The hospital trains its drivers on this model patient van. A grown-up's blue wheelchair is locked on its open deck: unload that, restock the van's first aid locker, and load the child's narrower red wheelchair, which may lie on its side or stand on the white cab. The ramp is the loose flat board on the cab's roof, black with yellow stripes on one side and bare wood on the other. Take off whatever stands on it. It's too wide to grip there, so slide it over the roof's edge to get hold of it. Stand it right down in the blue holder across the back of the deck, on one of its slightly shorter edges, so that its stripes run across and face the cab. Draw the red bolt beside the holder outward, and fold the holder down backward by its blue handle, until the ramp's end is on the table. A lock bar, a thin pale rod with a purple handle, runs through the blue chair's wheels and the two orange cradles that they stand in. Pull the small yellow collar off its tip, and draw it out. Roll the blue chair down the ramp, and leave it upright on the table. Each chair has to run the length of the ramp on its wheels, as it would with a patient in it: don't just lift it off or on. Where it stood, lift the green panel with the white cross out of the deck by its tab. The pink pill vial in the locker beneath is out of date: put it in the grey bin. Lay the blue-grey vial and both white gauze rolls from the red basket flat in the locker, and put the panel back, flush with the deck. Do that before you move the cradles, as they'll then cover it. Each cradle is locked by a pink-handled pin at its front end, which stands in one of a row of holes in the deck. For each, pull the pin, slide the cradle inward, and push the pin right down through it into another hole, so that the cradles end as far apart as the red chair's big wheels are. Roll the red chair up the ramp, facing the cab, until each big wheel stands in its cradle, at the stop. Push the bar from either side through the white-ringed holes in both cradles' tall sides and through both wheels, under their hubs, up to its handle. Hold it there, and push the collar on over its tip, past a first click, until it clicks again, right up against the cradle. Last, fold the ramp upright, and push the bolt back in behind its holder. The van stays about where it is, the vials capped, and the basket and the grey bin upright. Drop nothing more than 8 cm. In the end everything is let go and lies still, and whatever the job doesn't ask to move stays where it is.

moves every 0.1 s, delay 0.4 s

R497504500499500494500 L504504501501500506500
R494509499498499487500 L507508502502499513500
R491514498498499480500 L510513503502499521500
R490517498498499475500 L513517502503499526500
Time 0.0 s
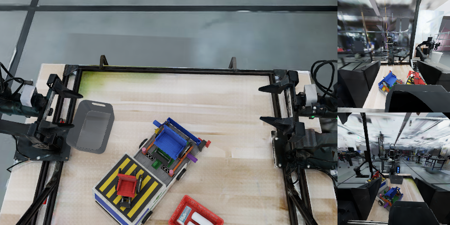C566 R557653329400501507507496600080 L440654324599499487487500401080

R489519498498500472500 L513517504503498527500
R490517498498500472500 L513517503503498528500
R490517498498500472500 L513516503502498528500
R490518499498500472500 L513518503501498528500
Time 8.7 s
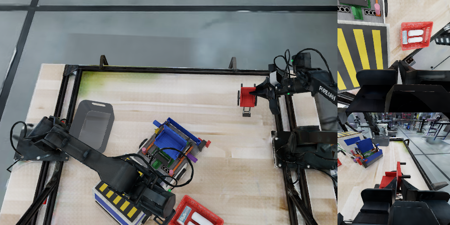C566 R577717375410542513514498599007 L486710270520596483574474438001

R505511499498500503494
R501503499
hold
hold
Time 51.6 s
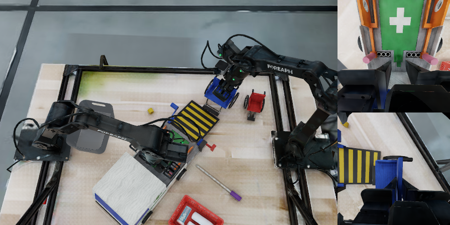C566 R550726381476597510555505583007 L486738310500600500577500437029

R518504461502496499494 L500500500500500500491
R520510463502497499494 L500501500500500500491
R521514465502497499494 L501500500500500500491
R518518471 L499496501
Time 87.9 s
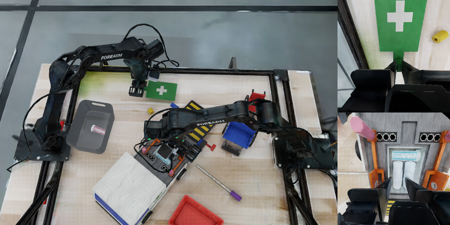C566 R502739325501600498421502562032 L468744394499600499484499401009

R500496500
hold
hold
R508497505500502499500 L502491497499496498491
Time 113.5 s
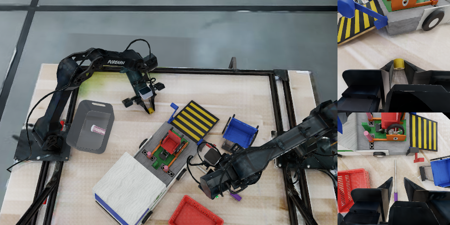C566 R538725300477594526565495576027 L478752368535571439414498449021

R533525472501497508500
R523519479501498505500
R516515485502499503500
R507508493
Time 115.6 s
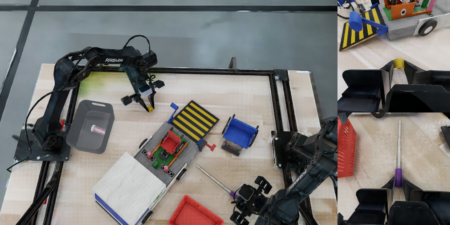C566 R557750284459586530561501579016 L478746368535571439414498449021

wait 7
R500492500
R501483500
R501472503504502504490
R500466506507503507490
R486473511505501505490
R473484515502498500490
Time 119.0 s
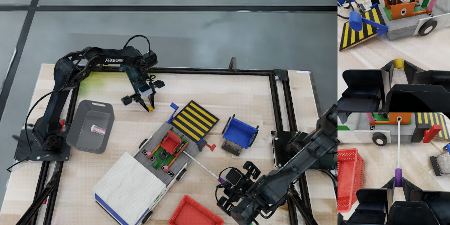C566 R543738295457585531560501580016 L478747368535571439414498449021

R479499516
R478499516
R479500516
R483500513
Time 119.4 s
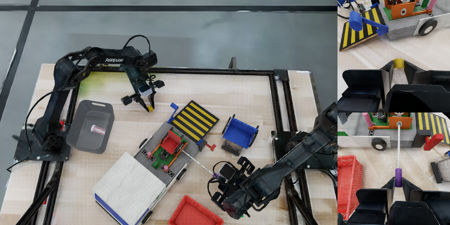C566 R538738299458585531561501580016 L478747368535571439414498449021

R486500511500500501490
R488499509
R488500509
R484500511
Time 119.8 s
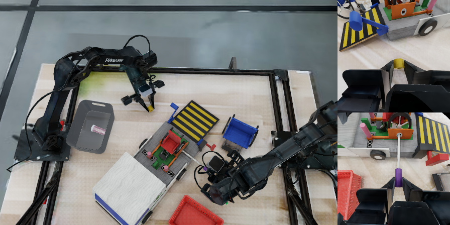C566 R531738306458585531560501580016 L478747368535571439414498449021

R480500515
R477500517
R476499518
R478500516
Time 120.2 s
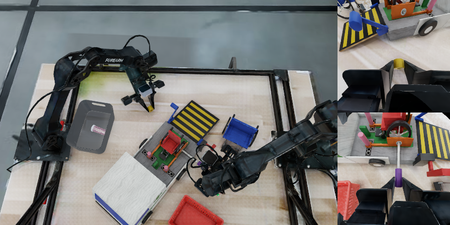C566 R526738310457585531561502579016 L478747368535571439414498449021

R481500515
R486500510
R490499507
R495499503
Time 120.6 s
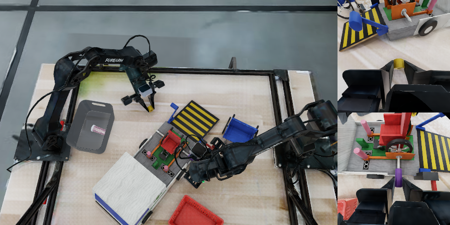C566 R517738317458585531561502579016 L478747368535571439414498449021

R498500501
hold
hold
L500492503501498501490
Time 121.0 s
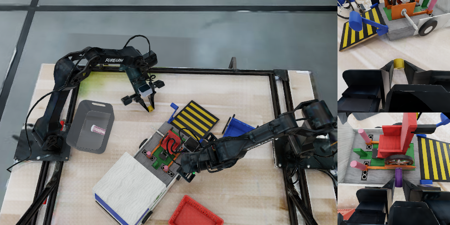C566 R513738321458585530561502579016 L478747368535571439414498449021

L498484506503496504490
L495480493502489506490
L494478477501483507490
L493489465499480503490
L493498464499480498490
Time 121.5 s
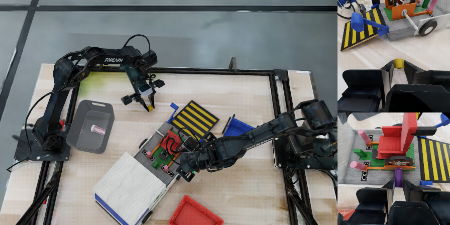C566 R513738321458585531561502579016 L479744369535573441415498447021

L494506470498487494490
L498506480499493491490
L499504490500498494490
L499502496
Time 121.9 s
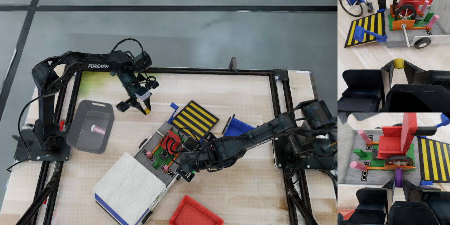C566 R513738321458585531561502579016 L475739358545575451431494428021

hold
hold
hold
hold
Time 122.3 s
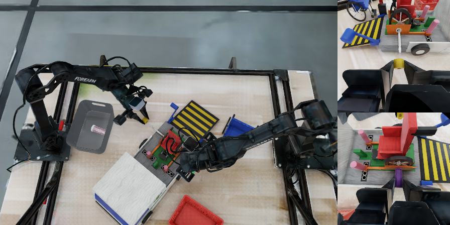C566 R513738321458585531561502579016 L475740352554571454436499424021

hold
L504500497501500502490
L509499494502500503490
L510499491
L508500493
L508500494
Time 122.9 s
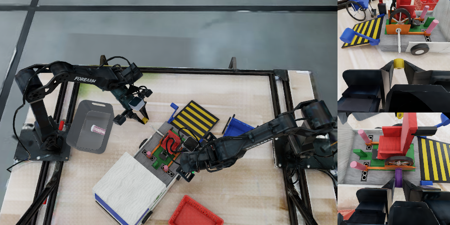C566 R513738321458585531561502579016 L475740352553571454435499424021

L508501494
L509500493
L510499494
L514498491
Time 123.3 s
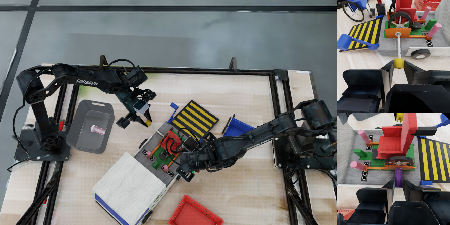C566 R513738321458585531561502579016 L478740349551573455435498424021

L516499488
L518499487
L518499488
L517499488
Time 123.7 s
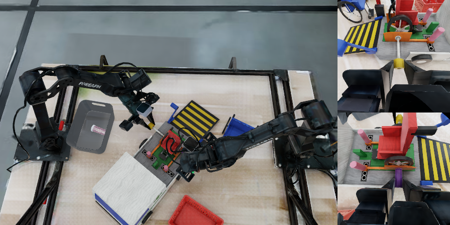C566 R513738321458585531561502579016 L482740346551573455435498424021

L516499489
L512499492
L508499495
L504500498
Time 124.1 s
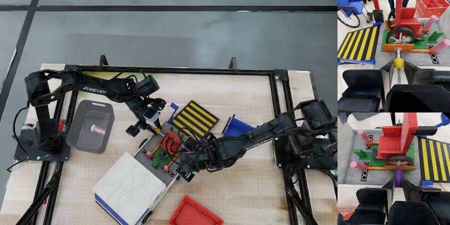C566 R513738321458585530561502579016 L489740340551573455435498424021

hold
hold
hold
hold
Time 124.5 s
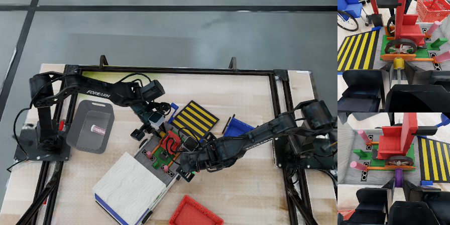C566 R513738321458585530561502579016 L492740337551573455435498424021

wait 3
R500499501500500499517 L500499500500500500514
R501500500500500499517 L500500500501500500514
R499499500500500500515 L500500501501500500512
R500501501
hold
hold
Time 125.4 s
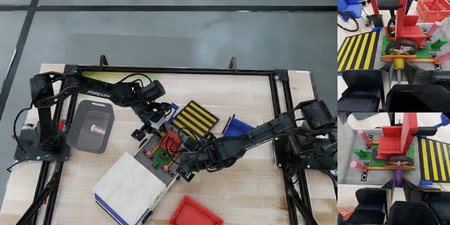C566 R513738320458586530560502580029 L492740338551573456435499424032

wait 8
R504493497 L495493503
R508485494 L490487507
R514477489501501500500 L484479515498499500500
R518472484502501501500 L481476520496499501500
R528475478507504505500 L484475535491497502500
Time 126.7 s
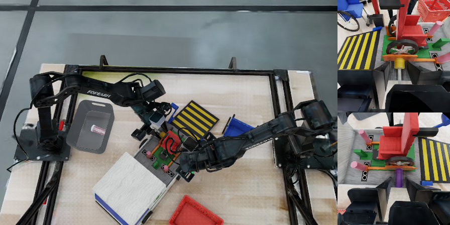C566 R513737320458586530560501580032 L492739338551574456436499424033

R536479474512507510500 L488479546486496503500
R545488488513507516500 L500488551480498503500
R548493505513506520500 L511498551478501503500
R539502521512500519500 L521504541478501501500
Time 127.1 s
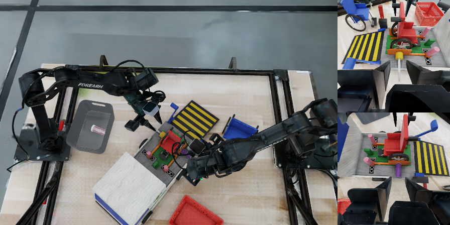C566 R520727314457583535562499579032 L486730347551572453437493422033

R527507527512495517500 L526505533479499500500
R514508527510494511500 L526503521485497498500
R505506521508495507500 L521501514490496496500
R500503511503498503500 L511500505495498497500
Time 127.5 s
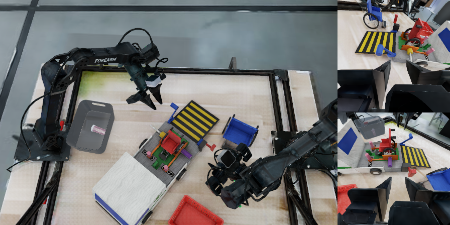C566 R538723313442562552567501574032 L489728367548558434439468427033

R500501504 L504499503
hold
hold
hold
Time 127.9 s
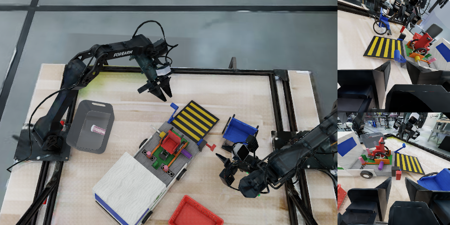C566 R541725321431549553561499579032 L498729372553545428442458431033

hold
R496504502 L504503495
R492506506 L507507491
R490508508 L510509488
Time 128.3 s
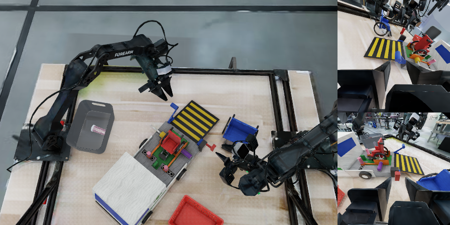C566 R541725321432549554562500579032 L498729372552545428442457431033

R490508509 L510507488
R490508509 L509508488
R490508507 L509506489
R495505504501500500468 L505503494500500500483
R499502501501500500468 L501500497500500500483
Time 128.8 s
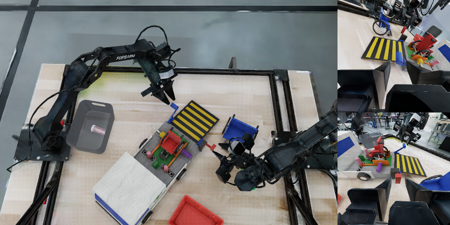C566 R538728324431549553562500579032 L501732368552545428441458431033

R501501501500500500480 L500500500500500500489
R500500500500500500486
R500500500500500500486
R500500500500500500486
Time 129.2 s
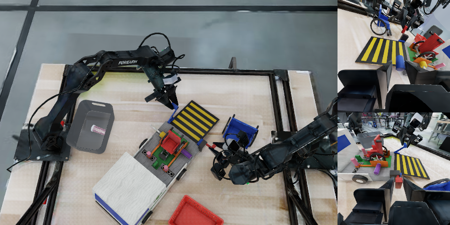C566 R535729326431549554561499579015 L503734365552545427442457431018

hold
hold
hold
hold
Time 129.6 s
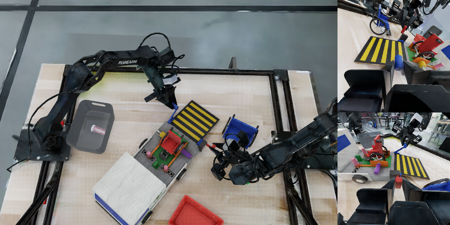C566 R535729326431549554561499579015 L503734365552545427442457431018

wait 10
L497495497503500498500
L495491494506500495500
L494490491507500495500
L493489490506500495500
L492491489506500495500
L491492489507500494500
L490494488507500495500
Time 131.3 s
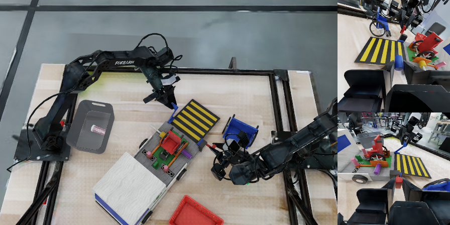C566 R535729326431549554561500579015 L502732364555547431439466428018

L490495487506500495500
L490498486506500496500
L490499486507500495500
L490500487507500495500
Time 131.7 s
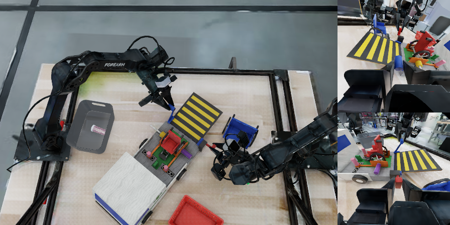C566 R535729326431549554561500579015 L499728360559549436437479425018

L489502485506500496500
L489504486506500496500
L489505486507500495500
L490506486507500495500
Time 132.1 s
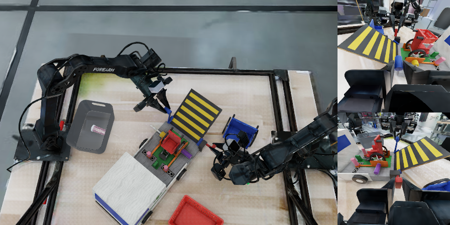C566 R535729326431549554561500579015 L495726356564550441436492424018

L490508485506500496500
L490509487506500496500
L490511487506501496500
L492510490505500497500
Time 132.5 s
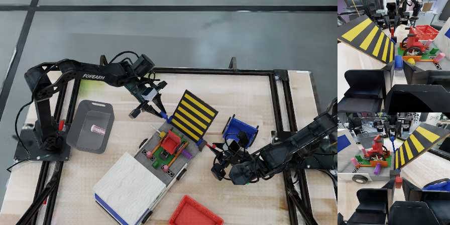C566 R535729326431549554561500579015 L492727352568550447436506424018

L494508492503500498500
L495507493503500498500
L495508493503501498500
L496506495
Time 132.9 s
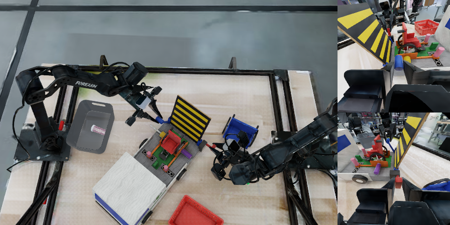C566 R535729326431549554561500579015 L488730348572549451436517425019

L497503498
L498503498
L498502498
L498502498
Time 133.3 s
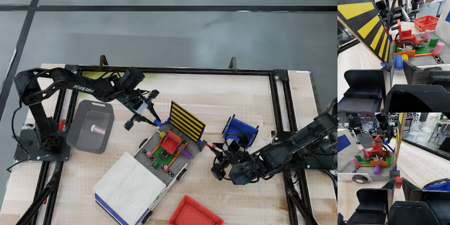C566 R535729326431549554561500579015 L487731346573549453437522425019

L498502497
L498502498
hold
hold
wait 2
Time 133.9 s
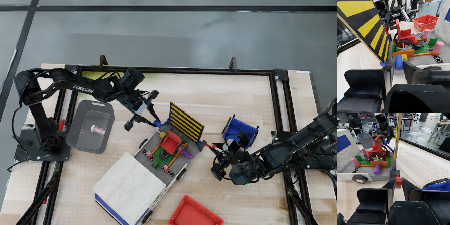C566 R535729326431549554561500579015 L487732346573549453437522426018

hold
R495500503
R490499508
R488499509
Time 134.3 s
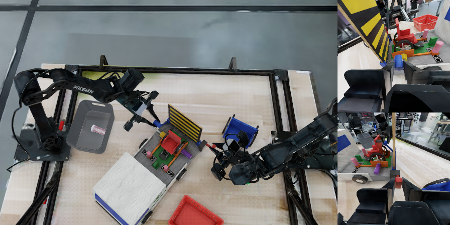C566 R535729326431549554561500579015 L487732346573549453437522426018

R488499508
R493500504
R497499501
hold
hold
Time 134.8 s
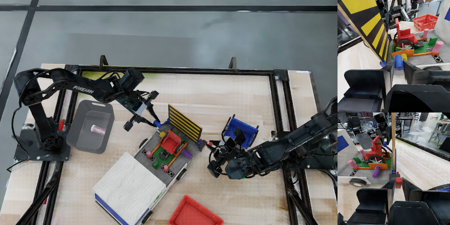C566 R532729329431549554561500579015 L487732346573549453437522426018

R499500500500500501520 L500499501500500500518
R499500500500500500520 L501500501500500500518
R500500500500500500517 L501499501500499500511
R499498499 L501498501
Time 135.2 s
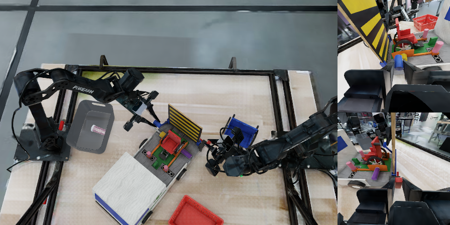C566 R531729329431549554561499579015 L487732346573549453437522426018

hold
hold
hold
hold
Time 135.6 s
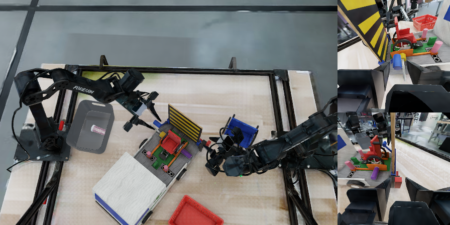C566 R531730329432549554561499579034 L486732345573550452437520425035

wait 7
R507496495 L493496504
R512491491 L487492508
R521484486 L478484511
R525478486 L473478510
R525470491 L473471504
R524468498 L476467498
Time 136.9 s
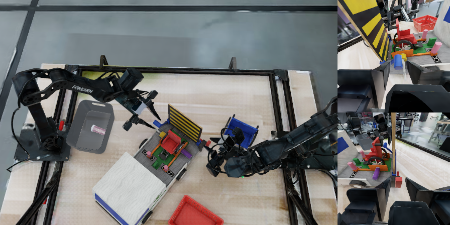C566 R533728327431549554561499579034 L484730347573549453437521425035

R518473501 L483473496
R514480501 L488480497
R506490500 L494490498
R502497500 L498496500
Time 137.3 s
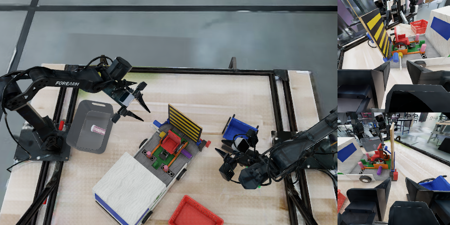C566 R542717323431549554561500579034 L475719350573549453437521425035

hold
hold
hold
hold
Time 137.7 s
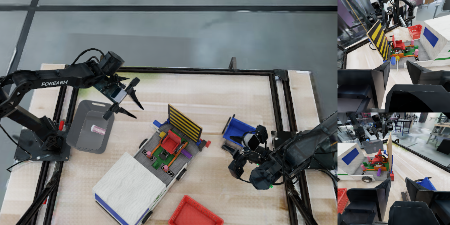C566 R546712323431549554561500579034 L472714349573549453437521425035

hold
hold
hold
hold
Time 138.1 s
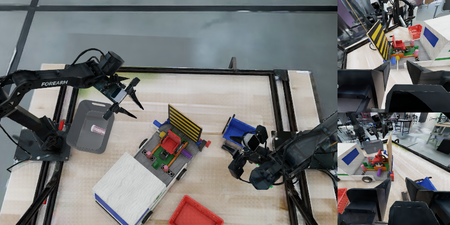C566 R546712323431549554562500579034 L472714349573549453437521425035

hold
hold
hold
hold
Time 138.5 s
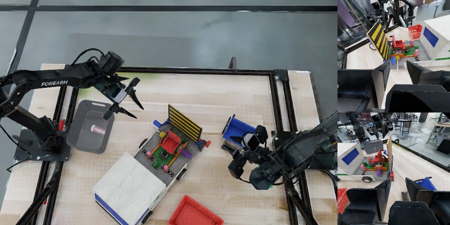C566 R546712323431549554562500579034 L472714349573549453437521425035

hold
hold
hold
hold
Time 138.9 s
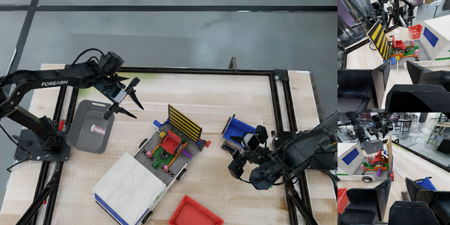C566 R546712323431549554561500579034 L472714349573549453437521425035

done
